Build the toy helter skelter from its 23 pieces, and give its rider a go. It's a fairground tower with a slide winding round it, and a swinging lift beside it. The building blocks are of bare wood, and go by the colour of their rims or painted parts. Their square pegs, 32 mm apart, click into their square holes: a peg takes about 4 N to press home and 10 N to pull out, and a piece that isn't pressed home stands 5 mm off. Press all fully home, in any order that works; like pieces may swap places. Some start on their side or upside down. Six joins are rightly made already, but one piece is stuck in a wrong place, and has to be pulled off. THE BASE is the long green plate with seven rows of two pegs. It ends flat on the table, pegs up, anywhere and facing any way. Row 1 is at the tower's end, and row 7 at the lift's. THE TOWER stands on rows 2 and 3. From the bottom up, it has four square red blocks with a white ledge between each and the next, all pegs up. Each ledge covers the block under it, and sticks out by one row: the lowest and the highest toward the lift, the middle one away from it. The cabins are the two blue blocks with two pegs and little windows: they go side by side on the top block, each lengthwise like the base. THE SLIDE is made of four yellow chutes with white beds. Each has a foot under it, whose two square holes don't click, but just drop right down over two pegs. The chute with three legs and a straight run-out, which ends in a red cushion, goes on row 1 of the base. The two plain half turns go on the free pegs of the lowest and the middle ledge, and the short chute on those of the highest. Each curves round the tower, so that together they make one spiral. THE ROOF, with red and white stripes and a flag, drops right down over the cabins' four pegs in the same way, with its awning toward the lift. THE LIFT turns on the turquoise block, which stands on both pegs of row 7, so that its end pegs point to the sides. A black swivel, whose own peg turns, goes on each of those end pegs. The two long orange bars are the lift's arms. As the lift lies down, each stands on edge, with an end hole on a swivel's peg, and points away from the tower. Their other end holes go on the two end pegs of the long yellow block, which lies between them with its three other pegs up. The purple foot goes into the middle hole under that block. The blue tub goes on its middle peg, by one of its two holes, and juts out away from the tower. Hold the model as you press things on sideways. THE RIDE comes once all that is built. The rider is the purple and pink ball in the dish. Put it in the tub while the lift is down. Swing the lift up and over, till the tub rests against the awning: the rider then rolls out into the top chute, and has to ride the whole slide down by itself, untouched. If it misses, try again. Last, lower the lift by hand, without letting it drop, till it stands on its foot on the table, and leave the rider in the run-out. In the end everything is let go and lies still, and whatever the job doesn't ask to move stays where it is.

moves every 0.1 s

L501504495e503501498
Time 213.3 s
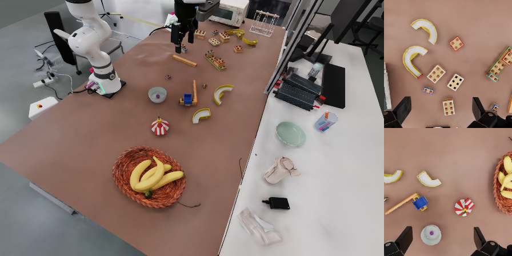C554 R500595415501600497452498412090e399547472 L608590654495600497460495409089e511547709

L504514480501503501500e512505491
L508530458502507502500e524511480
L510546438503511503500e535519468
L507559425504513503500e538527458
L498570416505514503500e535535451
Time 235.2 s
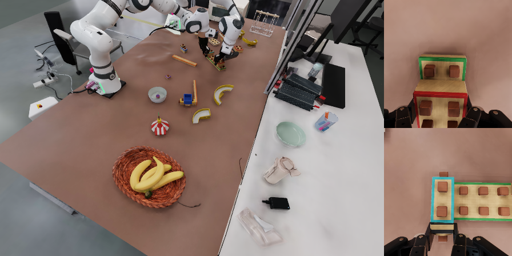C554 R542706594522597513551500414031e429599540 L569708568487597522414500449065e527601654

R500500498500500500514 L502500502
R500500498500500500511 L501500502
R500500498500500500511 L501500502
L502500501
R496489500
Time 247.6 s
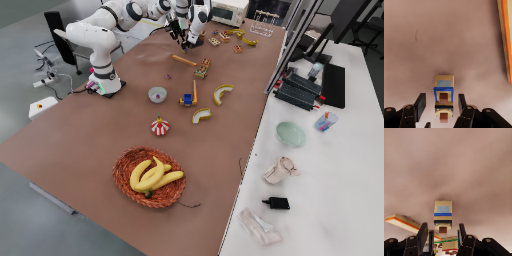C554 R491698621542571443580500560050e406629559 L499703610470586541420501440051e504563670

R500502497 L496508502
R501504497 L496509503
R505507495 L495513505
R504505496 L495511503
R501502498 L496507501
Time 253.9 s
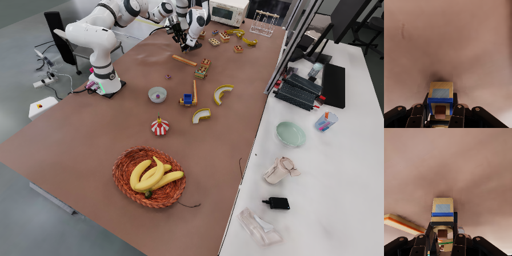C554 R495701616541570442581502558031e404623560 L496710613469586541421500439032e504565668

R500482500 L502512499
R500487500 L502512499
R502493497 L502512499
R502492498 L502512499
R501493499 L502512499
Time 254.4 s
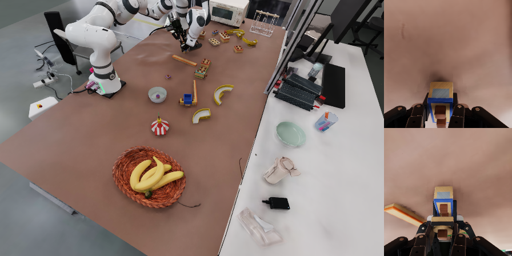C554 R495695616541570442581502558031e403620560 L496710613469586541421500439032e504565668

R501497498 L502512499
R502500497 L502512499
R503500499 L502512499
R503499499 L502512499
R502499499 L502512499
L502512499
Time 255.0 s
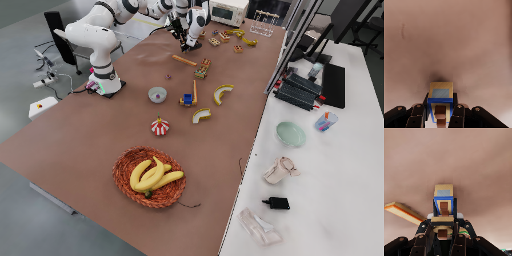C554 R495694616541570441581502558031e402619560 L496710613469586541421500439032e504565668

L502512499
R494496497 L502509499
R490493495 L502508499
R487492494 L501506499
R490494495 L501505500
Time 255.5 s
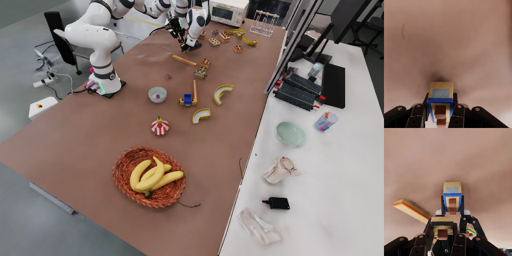C554 R491691614541570441581502558031e397612561 L496710613469586541421500439032e504565668

R494497495 L501504500
R496497496 L501503500
R494496497 L501503500
R494497498 L501502500
R494497497 L501501500
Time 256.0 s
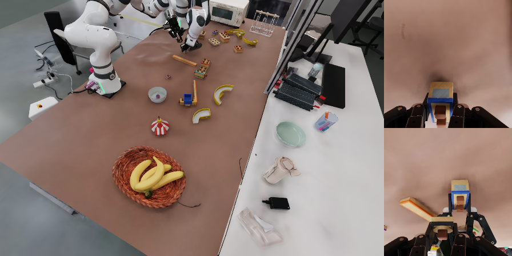C554 R488690613541570441581502558031e393607561 L496710613469586540421500439032e504565668

R497498498
R499499499
hold
hold
hold
L501500500500501500540
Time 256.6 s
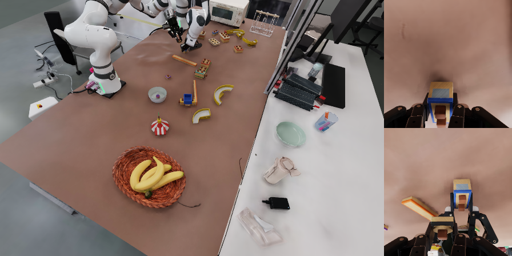C554 R487690612541570441581502558031e392606561 L496710613469586540421500439032e504565668

L501500500500501500540
L501500500500500500540
L500500500500500500540
R502500493503503497490 L504488493500500500532
R504501486506506493490 L509475486500500500522
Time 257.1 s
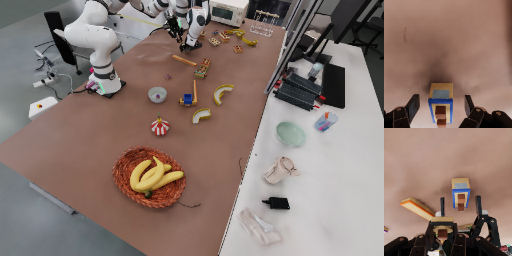C554 R488690611541570442583497556031e391605561 L497708611470587540420500440074e504565668

R505501480507507492490 L513466482501500500512
R500500487504504495490 L509478491
R501501486504505495490 L509489487501496498500
R504501482507508492490 L513491479500491495500
R504501481507507493490 L514488478500493496500
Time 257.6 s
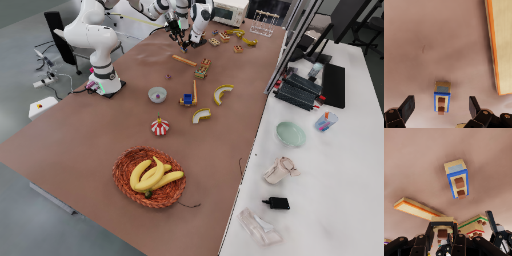C554 R491690602544571445588480544031e386598560 L504698602470588537425503434082e505564669

R503501481508508492490 L514490480501491495500
R502501479509510490490 L515495475500486493500
R503502483506506494490 L512497480499491495500
R503501482506506494490 L511496481500491495500
R504500480509510491490 L513496477501486494500
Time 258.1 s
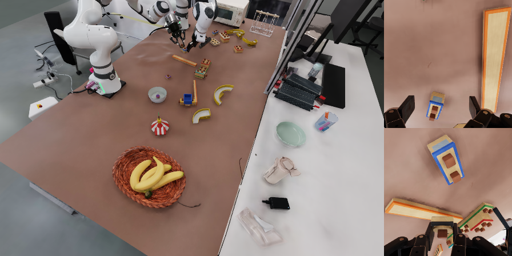C554 R494691594546571447589462527031e382593559 L511696592473591531441510420082e505566667

R503501482506507494490 L512496479500490496500
R502502482507507494490 L512497482500490496500
R503501481510510491490 L513497477499485494500
R506502471511511489490 L517495471499483493500
R506502470511511489490 L515495474500483494500
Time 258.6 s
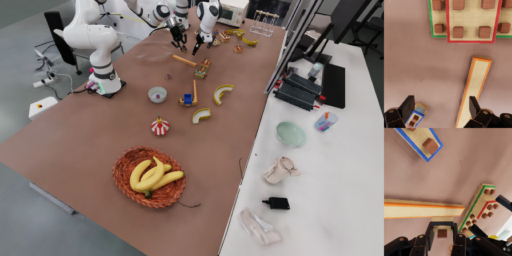C554 R498692582549572451584445504031e377590557 L520694579475594523466514407082e506570664

R505501474511511490490 L513497476499483495500
R505501474512512490490 L513496477499483495500
R506502473512512490490 L513497480499483495500
R506502473512511490490 L511497480499483495500
R505502475512511490490 L509497481498482496500
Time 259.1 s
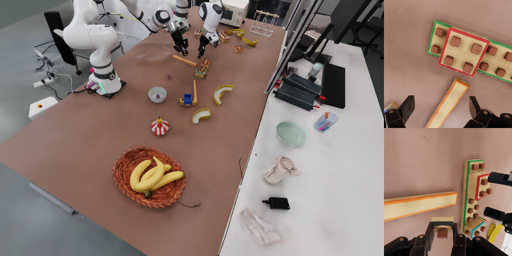C554 R502693570552573455571434476031e374588557 L526693569478596514495514401082e506573661

R505501475512512490490 L509497483498482496500
R505501477511512490490 L510498484498482496500
R505501478511511491490 L508498484498482497500
R504502479512511491490 L507498485498482497500
R504501479513512491490 L508498487498482498500
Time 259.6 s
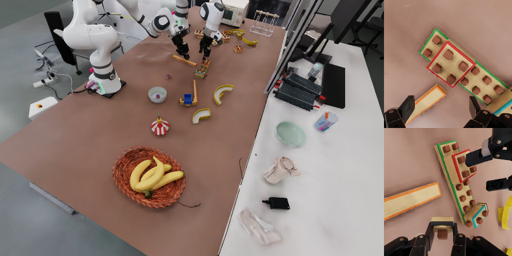C554 R505694557555573460549433444031e372589557 L532691560482598503533509406082e505574660

R504500481512512491490 L506498488498482498500
R504500482512512491490 L506499488498482498500
R503501483512511491490 L505499489497482498500
R503502483513511491490 L505499490497482499500
R503502484513512491490 L505499492497482500500
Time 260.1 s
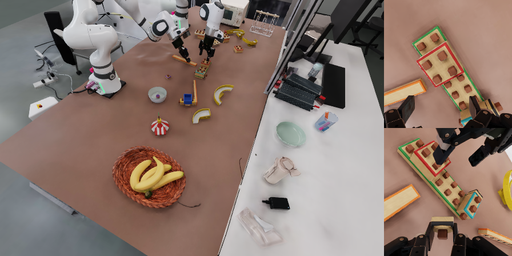C554 R508694549559573464523443421031e372589557 L535691554485599493563504422082e504574660

R503503486513512492490 L504498492497482500500
R504503486513511492490 L503499492497482500500
R504503487513511492490 L502500494497482500500
R502503487513512492490 L503501494497483501500
R502503489514512492490 L502501495496483501500
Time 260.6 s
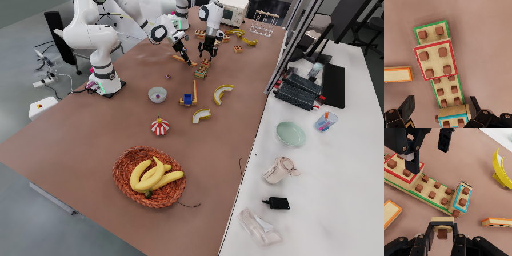C554 R511695542562572468496462407031e375589557 L538691550489598482585500447082e502573660

R502504490514511493490 L500503496496482502500
R502504489514511493490 L498505499496482502500
R503504490514512493490 L498503500498490501500
R502505492514511493490
R501507493514511493490 L500497500
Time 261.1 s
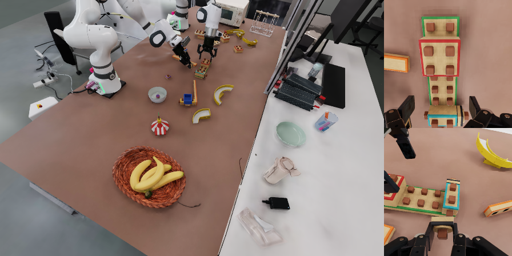C554 R512698537565571473472489405031e381588556 L538693550491597476593500464082e500573660

R502506492514511493490 L500498501
R502509493508506497490
R502512495
R502508498
R502507499
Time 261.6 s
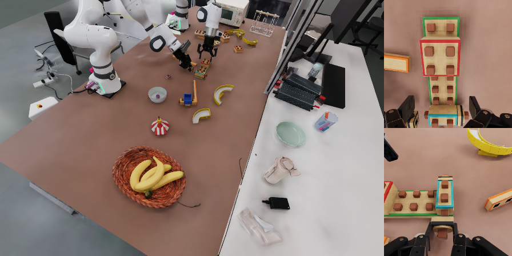C554 R514702535566571475465500406031e389586555 L538693550491597476593500464082e500572660

R500507499
R501508498
R502507498
R502507499
R501507499
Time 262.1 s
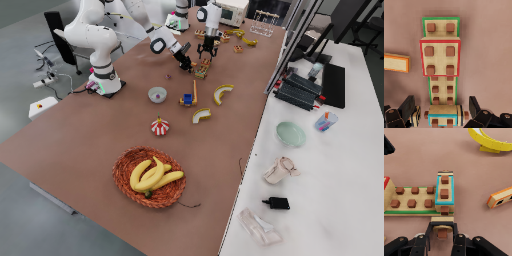C554 R514706535566571475465500406031e392588555 L538693550491597477593500464082e500572660

R501505498
hold
hold
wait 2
L497513497
L494526494
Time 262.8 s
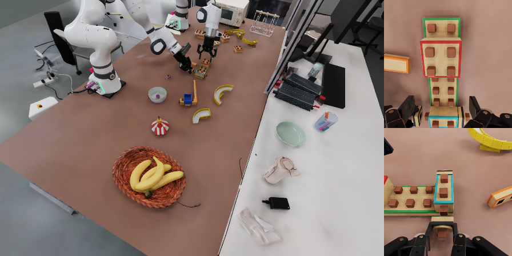C554 R514707535566571475465500406031e393589555 L537694550491597477593500464082e500573660

L494532490
L497526490
L499516493
L499508496
L499509495
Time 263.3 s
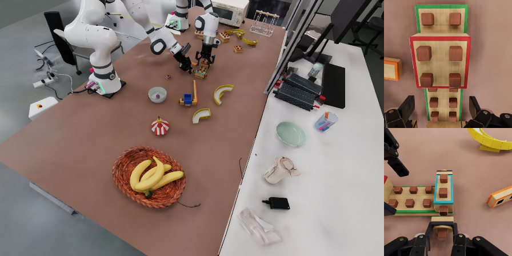C554 R514707534566571475465500406031e393589555 L535706547491597477593500465082e501580654

L499509495
L500511495
L500510496
L500507496
L500507496
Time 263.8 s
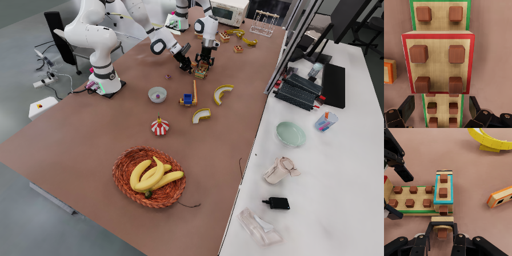C554 R514707534566571475465500406031e393589555 L535710546491597477593500465082e501583652

L499508496
L499507497
L500504497
L501501498
hold
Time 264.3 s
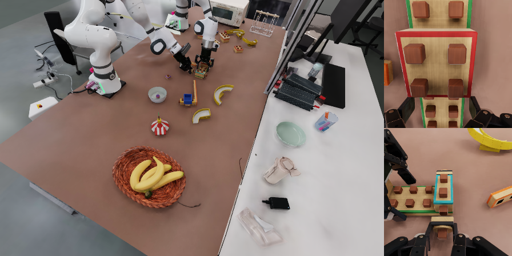C554 R514707534566571475465500406031e393589555 L535712545491597477594500465082e501585651

hold
hold
hold
hold
L500500499499501500460
L500500499499501500460
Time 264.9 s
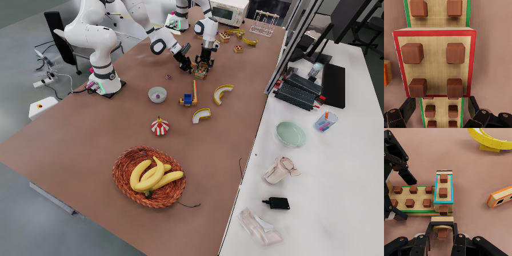C554 R514707534566571475465500406031e393589555 L535712545491597476593500464074e502585651

L500500500500500501460
L500500501500500500460
L500500500500500500460
L500500500500500500460
L500500500500500500460
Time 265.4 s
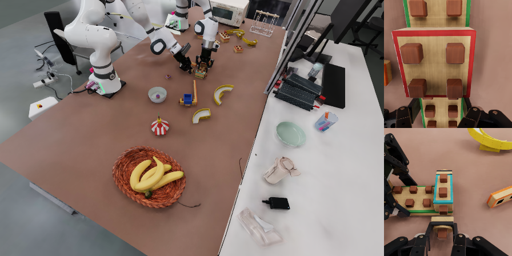C554 R514707534566571475465500406031e393589555 L535712545490597476593500464064e502585651

R502500499
R504499498499501500490
R506499498e500505503
R505500499
R504500499
R504500498
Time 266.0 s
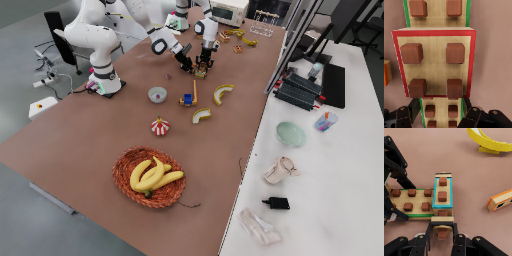C554 R516706533566571474464499407031e394590555 L535712545490597476593500464064e502585651

R506500498
R506500499
R506501498
R507500497
R505500498
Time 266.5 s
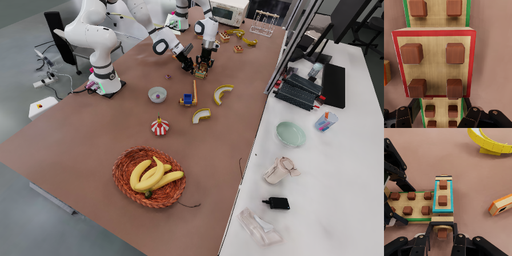C554 R518706533565571474464499407030e395590555 L535712545491597476593500464064e502585651

R503500498
R502500498 L498500500
R502500498 L498500500
R502500498 L498500500
R502500498 L498500500
R502500498 L498500500
R502500498 L498500500
R504499497 L495500501
R505498496 L493500502
R506498496 L491501503
R507497495 L489501504
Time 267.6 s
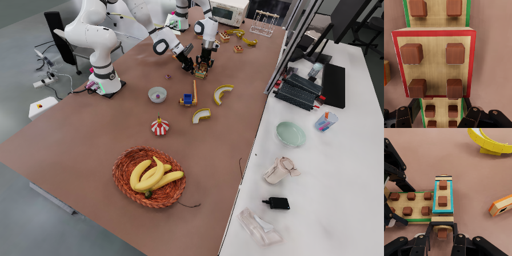C554 R518706533565571475464499407030e396589555 L535712545492597475593499464064e502585651

R507497496 L489501504
R506497496 L489501504
R506497496 L489501504
R506497496 L490501504
R506498496 L492501503
R506499497 L495500501
R505500497 L498500500
R505500497 L499500500
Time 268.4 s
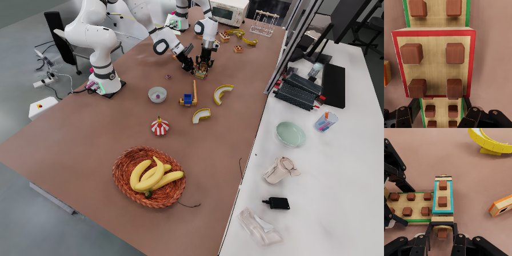C554 R519706533565571475465499406031e396589554 L535712545491597476593500464064e502585651

R505500497
R504500497 L498500500
R504500497 L498500500
R504500497 L498500500
R504500497 L498500500
R503500498 L497500500
R503500498 L497500500
R503500498 L497500500
R504499497 L494500502
R504498496 L490500503
R506497495 L487501504
R507496494 L485501505
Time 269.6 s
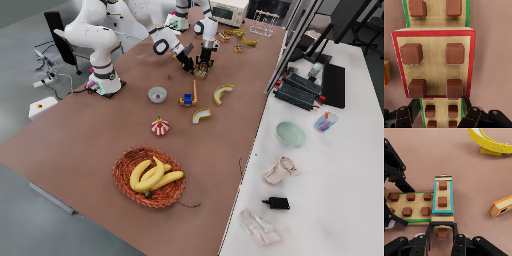C554 R519706533565571475465499406031e396589554 L535712545492597475594499465064e501584652

R508496494 L486502505
R508496494 L487502504
R508496494 L487502504
R508496494 L487502504
R508497495 L490501503
R507498495 L493501502
R506499496 L495501501
R505500497 L498500500
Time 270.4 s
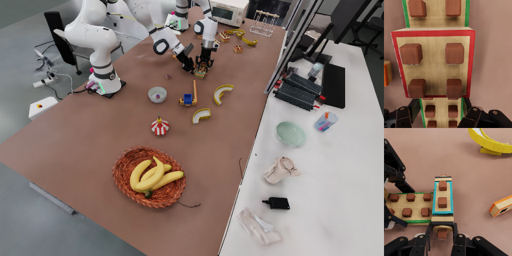C554 R519706533565572475465499406030e397589554 L535712545492597476594499465064e501584652

R505500497 L500500499
R504500497
R504500497
R503500497 L498500500
R503500497 L498500500
R503500498 L498500500
R503500498 L498500500
R503500498 L498500500
R503500497 L498500500
R504499497 L493500501
R504497496 L489501503
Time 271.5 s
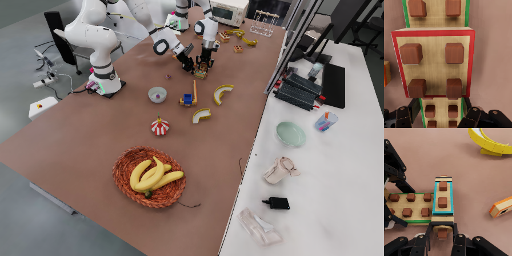C554 R519706533566571475465499406030e397589554 L535712545491597476593500464064e502585651

R506496495 L485501505
R508495494 L482502506
R508495494 L483502506
R509495493 L485502505
R509495493 L486502504
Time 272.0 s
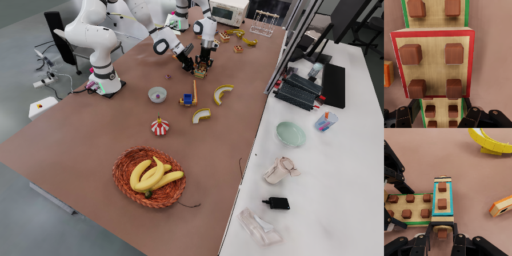C554 R519706533565572475465499406030e397589554 L534712546493597475594498465064e501584652

R509495493 L486502504
R508496494 L489502503
R507497495 L492501502
R506498496 L495501500
R506499496 L498500499
R505500497 L500500498
R503500498 L502500498
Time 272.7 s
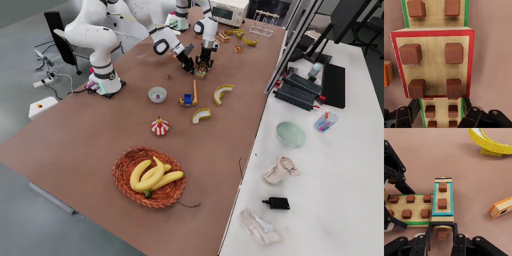C554 R519706533565571475465499406030e397589554 L535712545491597476593500464064e501584652

R502500498
R502500499
R502501499
R502501499
R502501499
R502501499
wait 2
R501500499500500500540
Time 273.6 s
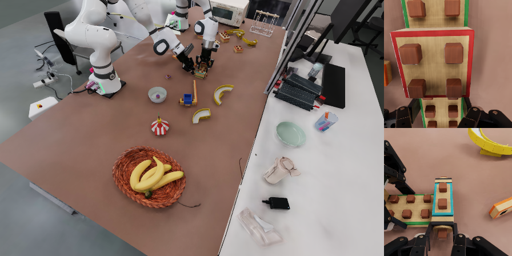C554 R519706533566571475465499406031e397590554 L535712545491597476593500464064e502585651

R501500499500500500540
R501500499500500500540
R500501502500500500531
R487486497500499500523
R475471491499498501514
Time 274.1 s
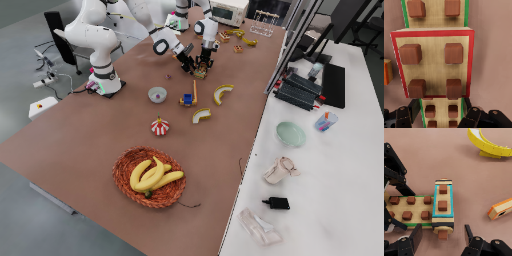C554 R519706532566571475465499406065e397589554 L534712545490597476593500464064e502585651

R475471478496494505505
R485482470494491509500
R499493470495493507500
R501492471495492507500
R495494474494489509500
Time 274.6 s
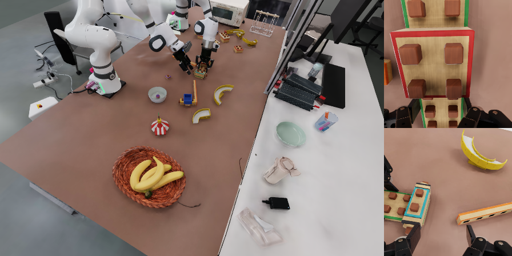C554 R513696519561575476479487403071e398572542 L535712545490597476593500464064e502585651

R494494475496492507500
R498492472497491507500
R497493472495489508500
R496495474496492507500
R497493473496491507500
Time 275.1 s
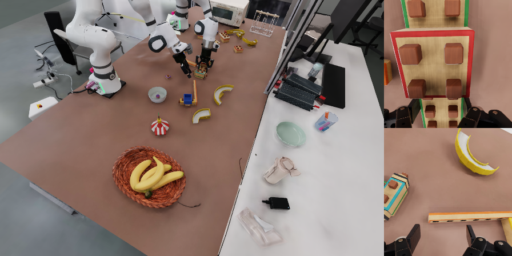C554 R512692503554581479500475403071e404561526 L535712545490597476593500464064e502585651

R496494473495488508500
R496494473497491506500
R497493473497490507500
R495495473495487509500
R496496479497492507500
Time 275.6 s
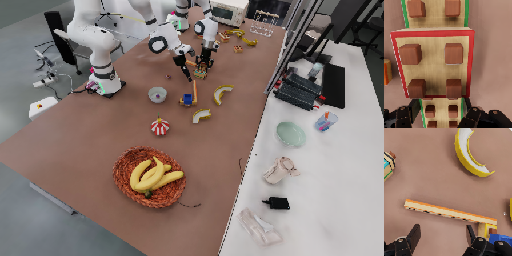C554 R510689489547586481522468408071e406554513 L535712545490597476593500464064e502585651

R498494479498491506500
R496496479496486508500
R497494470496485510500
R498492472497485510500
R498494479497484510500
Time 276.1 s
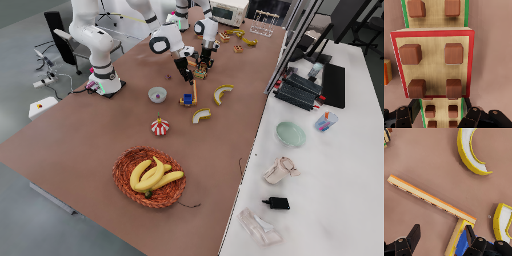C554 R510686476537592486549467419071e406550498 L535712545490597476593500464064e502585651

R497497481497484509500
R497496481497484509500
R497495481498483509500
R497496485498483509500
R498497486499484508500
